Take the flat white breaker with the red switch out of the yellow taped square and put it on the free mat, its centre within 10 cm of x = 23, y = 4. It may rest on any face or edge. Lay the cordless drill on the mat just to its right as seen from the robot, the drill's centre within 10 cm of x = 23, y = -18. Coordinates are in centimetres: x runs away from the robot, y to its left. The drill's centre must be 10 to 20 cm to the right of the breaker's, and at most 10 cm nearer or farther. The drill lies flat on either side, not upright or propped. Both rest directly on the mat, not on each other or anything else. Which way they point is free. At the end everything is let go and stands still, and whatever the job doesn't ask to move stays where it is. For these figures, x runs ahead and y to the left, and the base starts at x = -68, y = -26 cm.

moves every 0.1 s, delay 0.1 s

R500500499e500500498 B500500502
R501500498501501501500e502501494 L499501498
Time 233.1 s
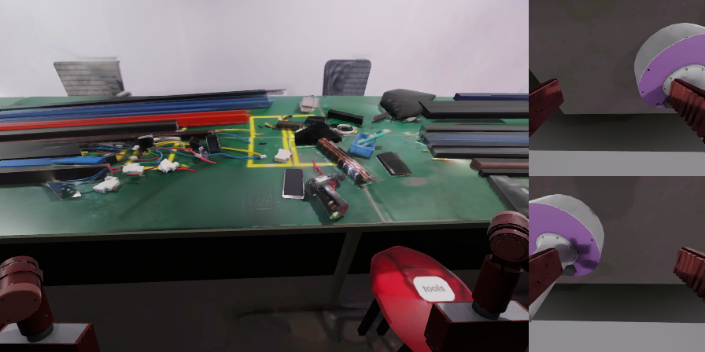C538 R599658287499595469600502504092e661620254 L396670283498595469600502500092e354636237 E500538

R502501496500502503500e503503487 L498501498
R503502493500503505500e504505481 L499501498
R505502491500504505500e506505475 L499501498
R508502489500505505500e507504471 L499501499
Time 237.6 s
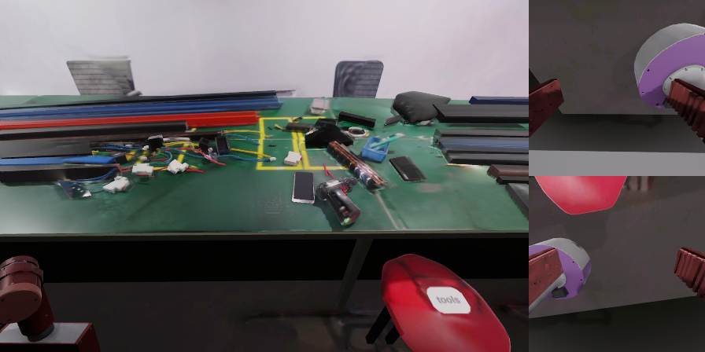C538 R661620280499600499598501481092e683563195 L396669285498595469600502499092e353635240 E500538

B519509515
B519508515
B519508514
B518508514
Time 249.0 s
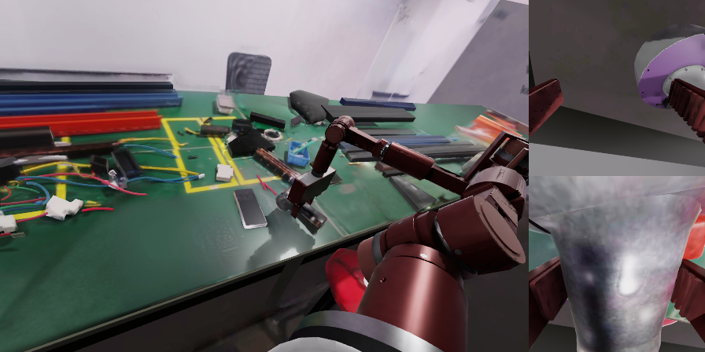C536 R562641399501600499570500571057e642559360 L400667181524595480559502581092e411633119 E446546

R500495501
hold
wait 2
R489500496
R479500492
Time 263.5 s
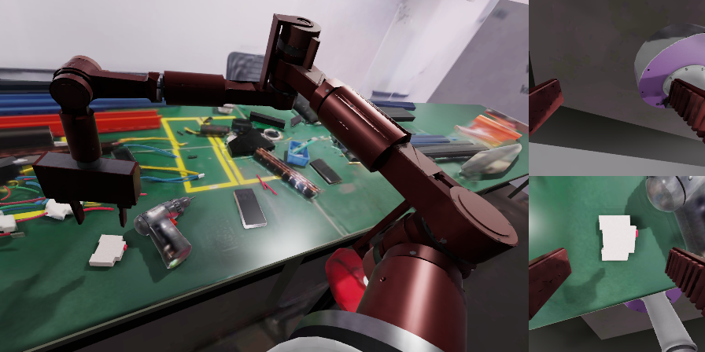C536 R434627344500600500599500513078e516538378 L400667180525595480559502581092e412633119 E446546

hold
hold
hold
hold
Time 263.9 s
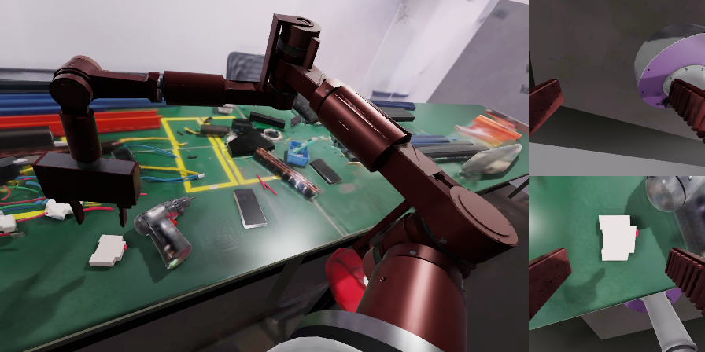C536 R434627344500600500599500513078e516538378 L400667180525595480559502581092e412633119 E446546

done
